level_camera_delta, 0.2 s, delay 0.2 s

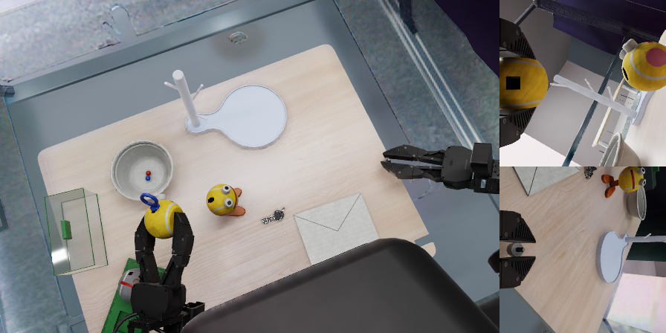R 328 862 237, -81 52 26, 30 -1 95, 18. L -155 697 85, 5 -10 99, -91 41 9, 56. Camera 904, 0 97 25, 100 0 0

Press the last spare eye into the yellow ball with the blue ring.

R471494504503482479482 L500500500500500500484
